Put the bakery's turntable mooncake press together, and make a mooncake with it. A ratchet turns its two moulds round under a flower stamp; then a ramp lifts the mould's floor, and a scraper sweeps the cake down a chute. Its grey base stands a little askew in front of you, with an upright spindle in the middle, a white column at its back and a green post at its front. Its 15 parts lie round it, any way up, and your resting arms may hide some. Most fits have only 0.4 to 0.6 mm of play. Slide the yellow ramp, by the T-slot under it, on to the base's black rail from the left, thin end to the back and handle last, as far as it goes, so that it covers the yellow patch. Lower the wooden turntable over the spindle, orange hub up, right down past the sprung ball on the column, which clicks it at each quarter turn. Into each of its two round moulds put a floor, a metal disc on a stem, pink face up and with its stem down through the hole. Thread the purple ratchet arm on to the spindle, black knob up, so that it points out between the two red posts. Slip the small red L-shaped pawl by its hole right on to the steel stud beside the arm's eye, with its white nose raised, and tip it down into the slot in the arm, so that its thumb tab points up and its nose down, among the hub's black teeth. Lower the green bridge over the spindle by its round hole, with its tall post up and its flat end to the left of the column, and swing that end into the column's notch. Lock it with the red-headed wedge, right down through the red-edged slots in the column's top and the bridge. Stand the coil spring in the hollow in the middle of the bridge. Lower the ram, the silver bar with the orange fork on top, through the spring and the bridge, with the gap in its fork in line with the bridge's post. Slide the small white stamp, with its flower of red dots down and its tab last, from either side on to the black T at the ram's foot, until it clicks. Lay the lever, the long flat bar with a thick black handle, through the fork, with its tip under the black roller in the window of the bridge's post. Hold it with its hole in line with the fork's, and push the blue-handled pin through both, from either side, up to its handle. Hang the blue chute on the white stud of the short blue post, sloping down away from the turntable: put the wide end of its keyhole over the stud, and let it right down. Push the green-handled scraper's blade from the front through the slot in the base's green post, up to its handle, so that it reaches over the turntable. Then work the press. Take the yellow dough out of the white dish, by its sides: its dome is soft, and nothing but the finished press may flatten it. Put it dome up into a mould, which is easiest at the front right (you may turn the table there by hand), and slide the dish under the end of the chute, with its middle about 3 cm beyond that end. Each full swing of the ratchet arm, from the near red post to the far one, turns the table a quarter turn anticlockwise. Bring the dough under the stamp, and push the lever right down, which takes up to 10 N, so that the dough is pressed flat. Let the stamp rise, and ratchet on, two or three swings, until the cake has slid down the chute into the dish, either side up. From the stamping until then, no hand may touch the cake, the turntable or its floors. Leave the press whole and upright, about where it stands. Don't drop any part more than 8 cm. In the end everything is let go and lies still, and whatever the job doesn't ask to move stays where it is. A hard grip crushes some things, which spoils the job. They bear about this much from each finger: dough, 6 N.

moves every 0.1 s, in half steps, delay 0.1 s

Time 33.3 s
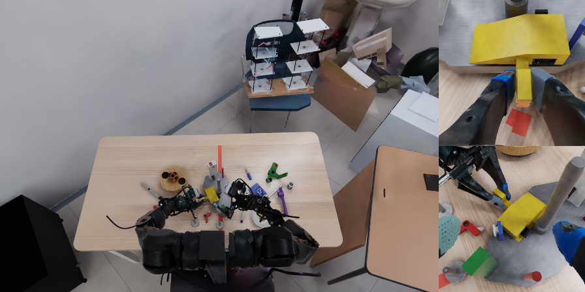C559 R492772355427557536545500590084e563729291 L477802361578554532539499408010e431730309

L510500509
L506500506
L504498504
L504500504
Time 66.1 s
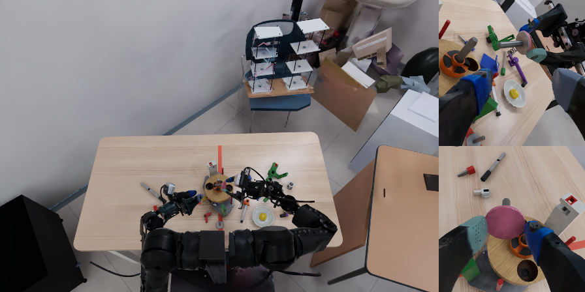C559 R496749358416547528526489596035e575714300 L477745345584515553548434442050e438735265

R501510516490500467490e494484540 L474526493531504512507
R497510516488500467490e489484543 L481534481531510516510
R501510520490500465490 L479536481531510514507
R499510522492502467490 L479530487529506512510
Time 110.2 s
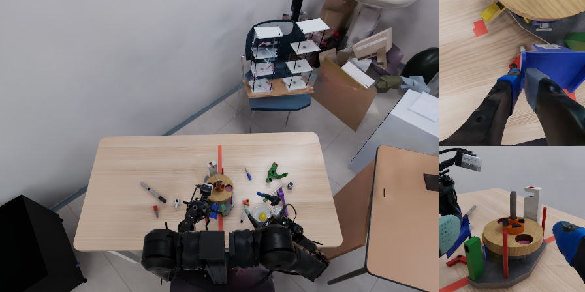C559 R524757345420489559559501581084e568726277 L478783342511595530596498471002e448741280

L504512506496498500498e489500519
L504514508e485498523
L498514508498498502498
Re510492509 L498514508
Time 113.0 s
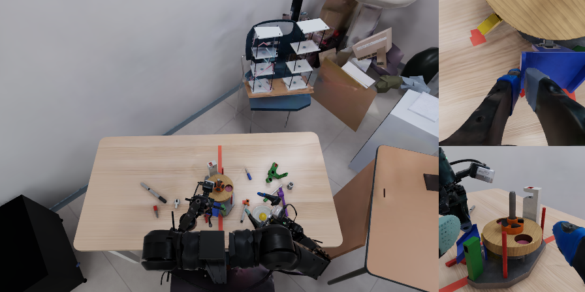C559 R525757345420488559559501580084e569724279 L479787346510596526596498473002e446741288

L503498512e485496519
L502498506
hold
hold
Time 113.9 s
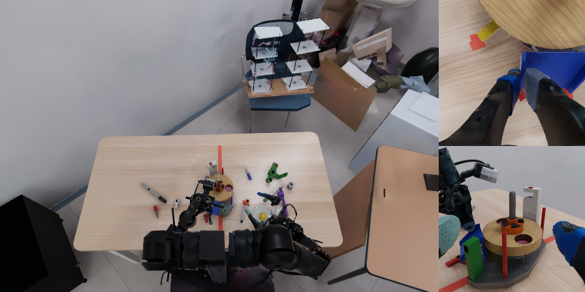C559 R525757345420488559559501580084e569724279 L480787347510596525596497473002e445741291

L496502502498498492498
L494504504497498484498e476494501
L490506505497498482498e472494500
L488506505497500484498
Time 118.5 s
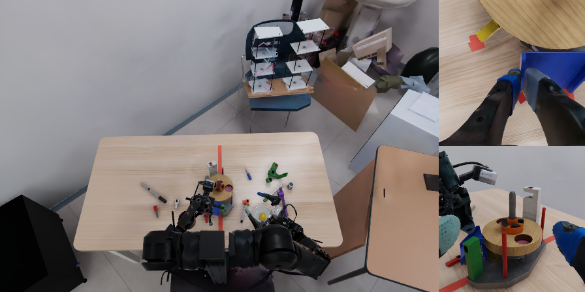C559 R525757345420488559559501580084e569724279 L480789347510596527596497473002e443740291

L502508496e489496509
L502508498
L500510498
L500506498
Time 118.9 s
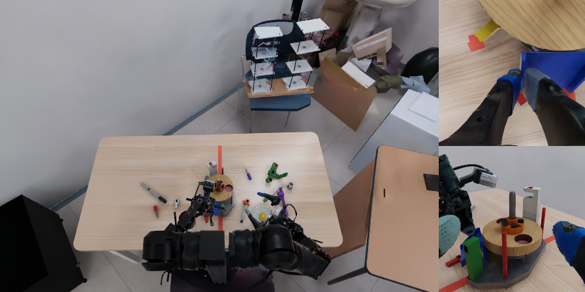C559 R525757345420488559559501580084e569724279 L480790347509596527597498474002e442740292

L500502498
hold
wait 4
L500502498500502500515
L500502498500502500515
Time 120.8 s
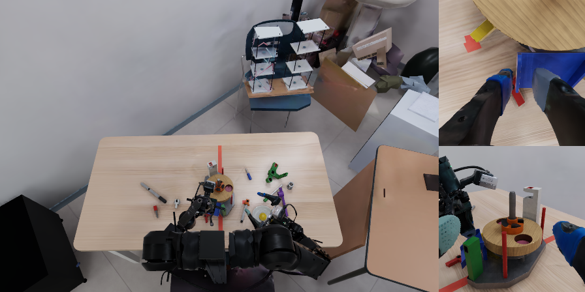C559 R525757345421489561561501579083e569724278 L480790346510596526596497473016e441740292

R556548497479526487488 L491440485510506493506
R556552495479528487491 L489442489519512485506
R558552495477528487488 L482458493523514481509
R558552493477528487491 L484468499529514480507
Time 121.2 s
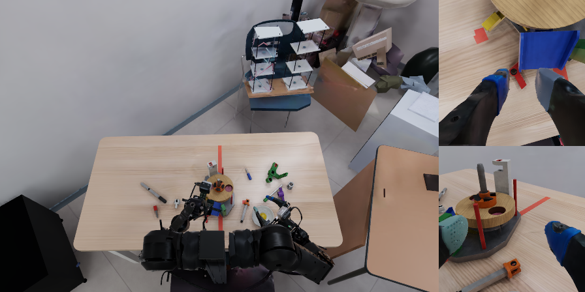C559 R536766347433504575575505566068e570723275 L478780344518593534594494468022e435738287

R558550495479528487488 L480478495527514480510
R558550493479528487492 L482478495525516479507
R556548495479528487488 L480478497525514481510
R554550495479528489491 L480478497527514482507
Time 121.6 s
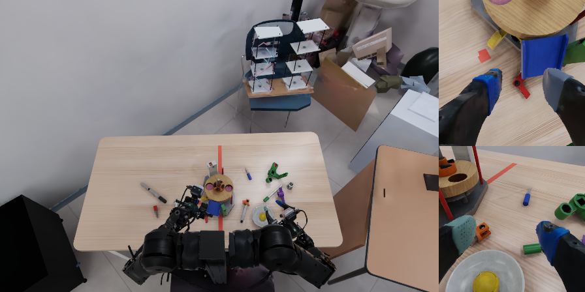C559 R549775348451521584587505549054e570722272 L475775345535580548589488456035e425732277

R554548495479528489488 L480480495527514482510
R554548495479528489491 L478480495525514481507
R554548495479528489484 L478480495523516481510
R554548495479530489487 L476484497525514481507
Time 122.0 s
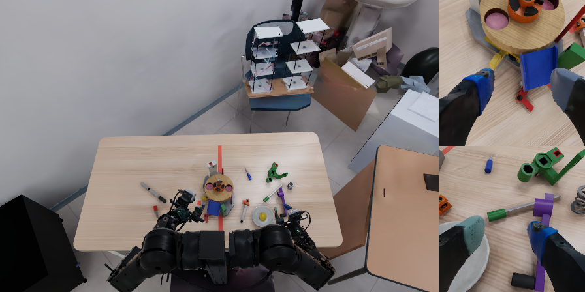C559 R561785348470537588595503531037e569723271 L472770345552562558581486443047e418725269

R542544508484524491493 L476484499525514481510
R529542522488518493500 L476486495523514481507
R513522523494510498500 L482494499513506491500
R499504514 L482494499513508491507
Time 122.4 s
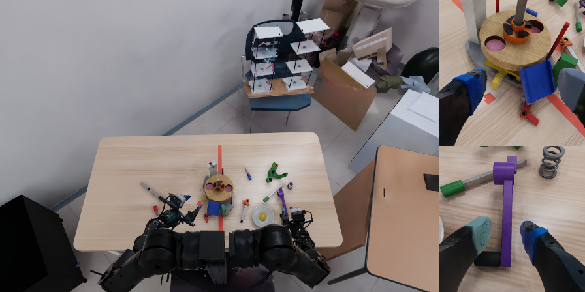C559 R570794349487549586599499516028e567725273 L469766345566543562573486433058e414720267

R496502504 L484482499523514483507
R496504500 L474484499525512481510
R496504500 L476484499525512481507
L478484501525512483516e489496525
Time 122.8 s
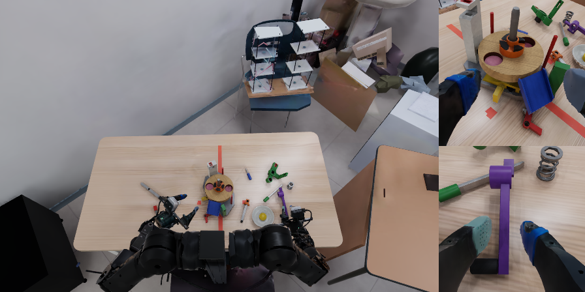C559 R570794350487548587599499515028e566726274 L467762345576524561564489424069e413719268

L482486501519510485513e486494531
L486494497513510491506
L492496502508506494500
L492496502508504494500
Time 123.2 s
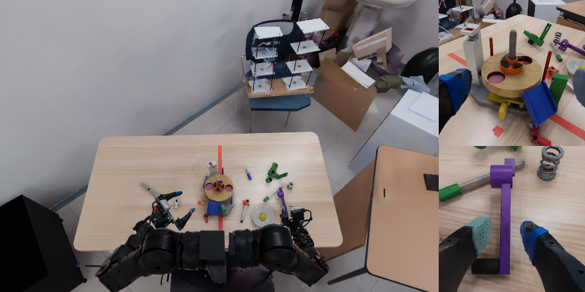C559 R569794350487548587599499515028e566726274 L464759345581509557558495419083e411719272

L492492500513506491500e493498524
L492492500513508489500e492498530
L490494499510508493500
L494496502506504496500
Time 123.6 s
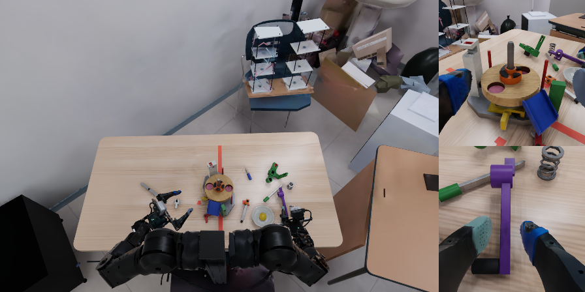C559 R569794350487549587599499515028e566726274 L463757345584498554554498416083e411719276

hold
hold
hold
R497506512
R495512522502498500500
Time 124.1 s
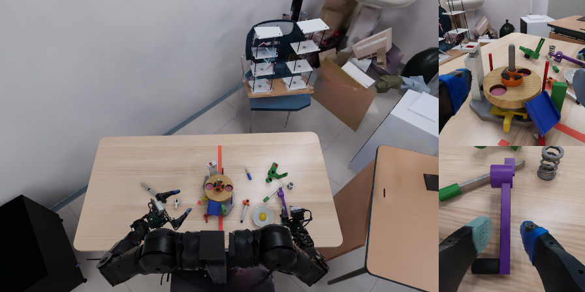C559 R570795351488549586599499515028e566726274 L462756346585497553553499415083e411719277

R495508524
R497504524
R497504522
R497504520
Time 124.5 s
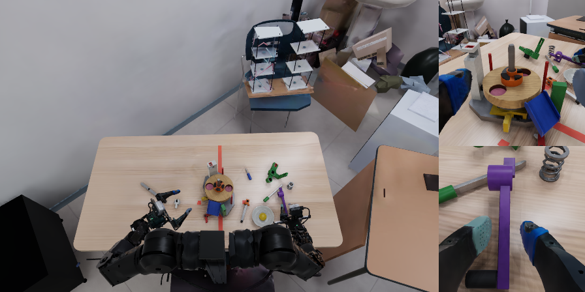C559 R569797354487549586599499515028e564729278 L462756346585497553553499415083e411719277

R497502518
R497502516
R495504516
R497502514
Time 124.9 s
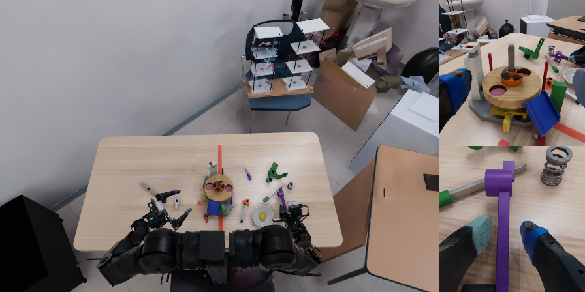C559 R569798357487549586599499515028e563730281 L462756346585497553553499415083e411719277

R497500510
R498500508
R498500504500498502472
R498498502500498502472
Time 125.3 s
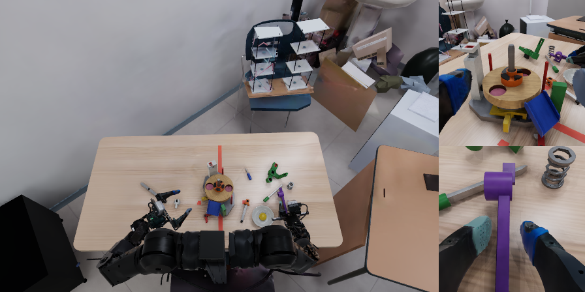C559 R568799358487548586599500516021e562731283 L462756346585497553553499415083e411719277

R502498502502500500487
R502498502502500498492
R500498500500500498492
R498498500500500500492
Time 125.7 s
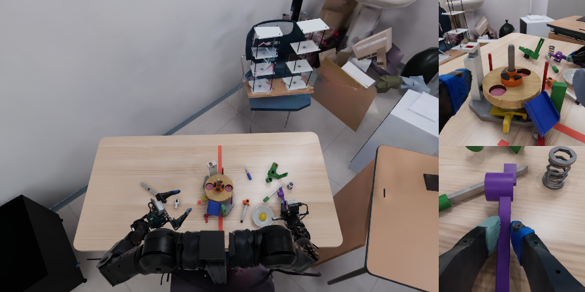C559 R568799359486548586599500516010e562731283 L462756346585497553553499415083e411719277

hold
R504502496
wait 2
R494470498502498500492 L506500500512504509500
R486440499502496502492 L512498501523510515500
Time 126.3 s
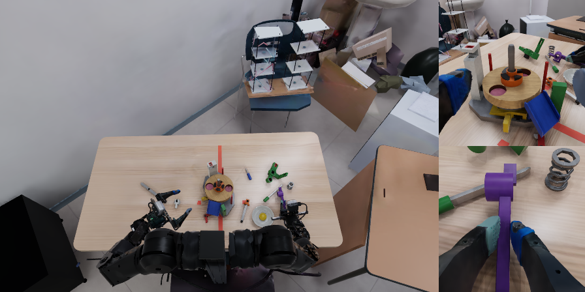C559 R567798359486548586599500516010e562730282 L463757345586497552552501414083e411719277

R490452495 L508496504517506511500
R475472487500490502492 L506496504516504509495
R449476485502484506492 L508498502519508513495
R434466490505482510492 L510496505519508513500e493494520
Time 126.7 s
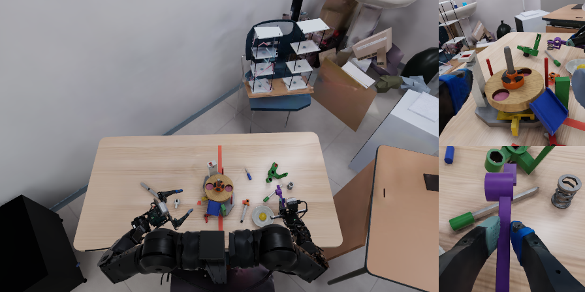C559 R562790358481547586598502521010e567726276 L464756346589499546546517413080e411720279

R435468488503482510492 L508496504519508513500e493492520
R435470488503482510492 L508496500521510513500
R435470488503482510492 L508494502521508513500
R433472488504482508492 L508496504519506513495
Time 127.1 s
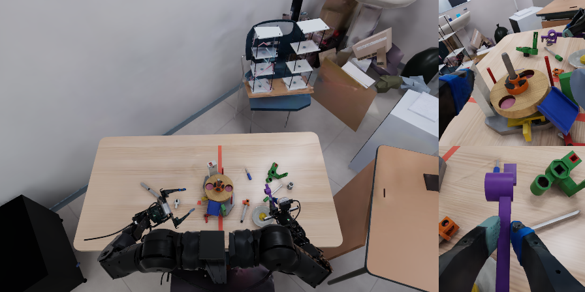C559 R549782357467541585594508533010e568724273 L466756347592501540538533413078e410719282

R430470490504482508492 L508496502521508515495
R431470488503482510492 L508494502521510513500
R432468490505482510492 L508494504521508513500
R432470490506480508492 L510496505521508513500
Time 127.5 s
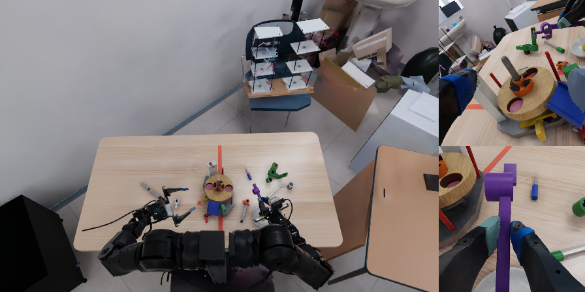C559 R535776355454535582589513544010e569723271 L468755347594505535529548417074e410719284

R430470490506480508492 L510496503521508513500
R430468490505480510492 L510494503521508513494
R428466492505482510492 L510494503521508515494
R430464496505482510492e486514499 L508494502521508515500
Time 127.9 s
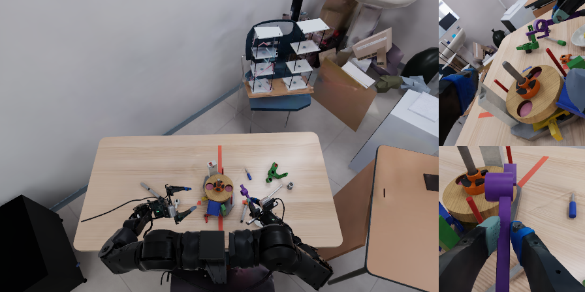C559 R522770352442530576581516556010e569723271 L470755348595509530519562423070e410719285

R428462496505482512492 L508494502521510513500
R430462498507484512492 L510494503521510513500
R430462498507482510492 L510494505521508513500
R428462496507482510492 L510494503521508513494
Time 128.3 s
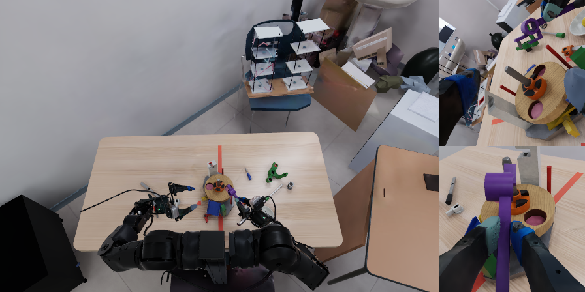C559 R509764351431523569573519566010e566725272 L472754349596515525507573432069e410719287

R428460498507482512492 L508496502521508513494
R432464496505482512492 L508494502519508513500
R456474501506490508492 L504496502512504509500
R482486503504496502492 L508494502517508511500
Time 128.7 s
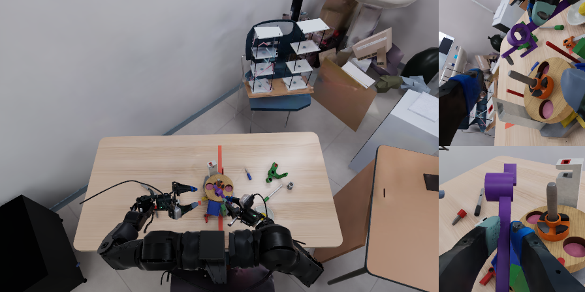C559 R496758349423516561563522574010e564728274 L474753350595520522497581442063e409718288

R494494504 L512496503527512518500
R496496504 L514490505531512518494
R498496504 L514492503531512520494
R498496502 L514492503531514520494
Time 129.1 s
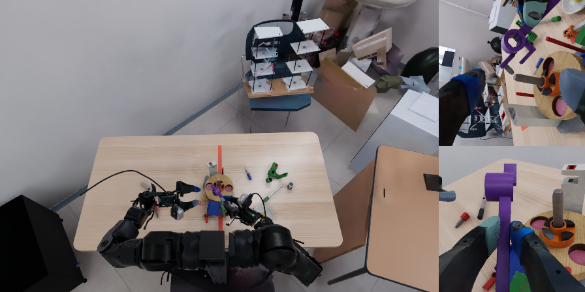C559 R495757349422515560562522575010e563729274 L476752350594528519482589458059e409717290

R498496502 L514492503531514520500
R498496502 L514492505531514520500
L516492503531514518500
L516490503531514518489
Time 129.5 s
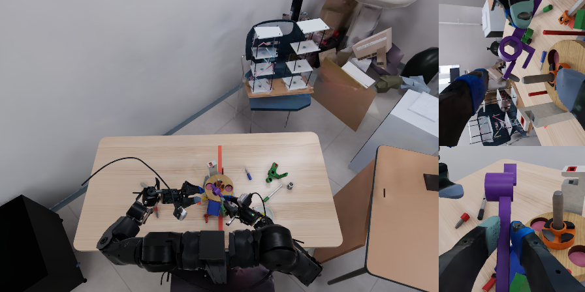C559 R494757349422515560562521575010e563729274 L479751351591539517465591480055e409716292

L516492501531514518489
L514490503531514518494
L514492503529514518500
L510492503517508511500
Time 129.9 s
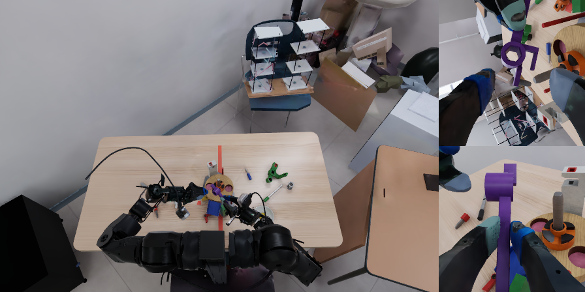C559 R494757349422515560562521575010e563729274 L482750352586548518451587503044e409716294

L510492501517508511500
L512496503525510515500
L512494501518508509500
L506494498506504502500
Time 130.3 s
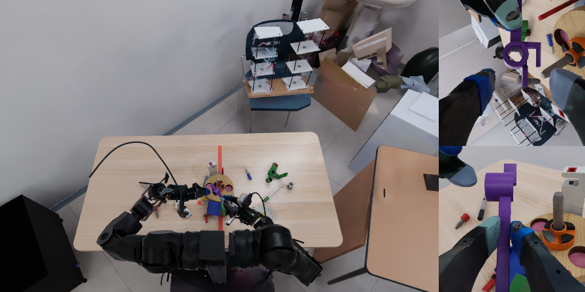C559 R494757349422515560562521575010e563729274 L484749353582553520444581518044e409715296

L502498498
hold
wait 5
L512506505502496500500
L522512507504494498500
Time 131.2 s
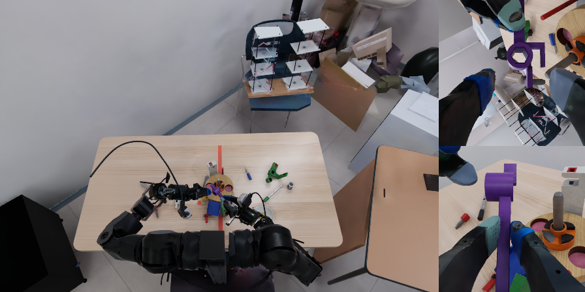C559 R494757349422515560562521575010e563729274 L485748353582553521443580521044e409715296

L520508501
L514510499
L514510505
L516510503
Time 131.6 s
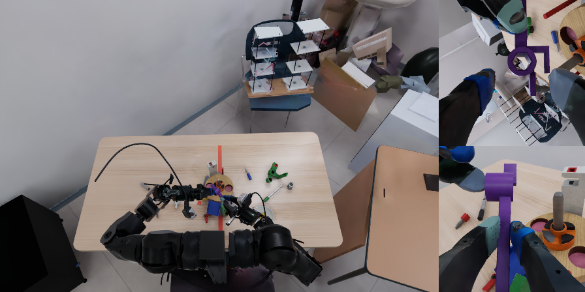C559 R494757349422515560562521575010e563729274 L488750354582552522444580521044e411718297

L512508505
L510506505e501494514
L510508507e501494516
L506508504
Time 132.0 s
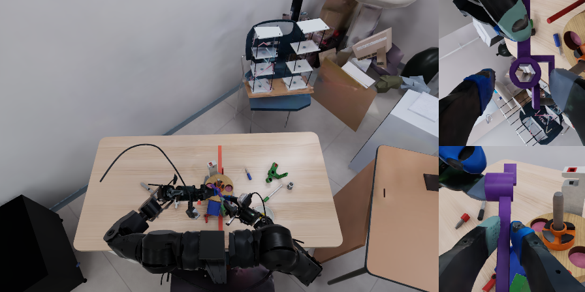C559 R494757349422515560562521575010e563729274 L491751354582552522444580521044e412719298

L504504504
L506500502
L502500504500500500469
L500500504500500500469
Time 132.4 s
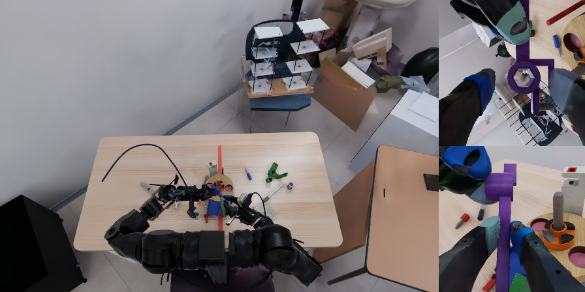C559 R494757349422515560562521575010e563729274 L492752354582552522444580521038e412719299

L500500502500500500482
L500500502500500500488
L500500502500500500488
L500500502500500500488
hold
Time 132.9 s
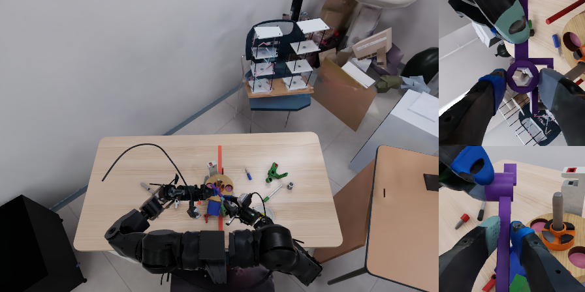C559 R494756350422515560562521575010e563729274 L492752354582552522443580521026e412719300

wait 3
R500500500500500500514
R500502500500500500513
R500500500500500500509
R500500500
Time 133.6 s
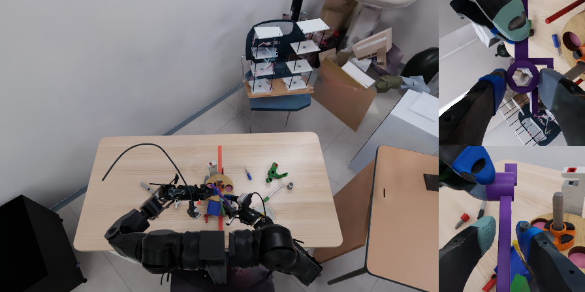C559 R494757349422515560562521575021e563729274 L492752355582552522443580521026e412719300

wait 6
L502500504490488495490
L502500508480476491490
R521498481 L503500510477470489490
R544494464502500502500 L503498512477470489490
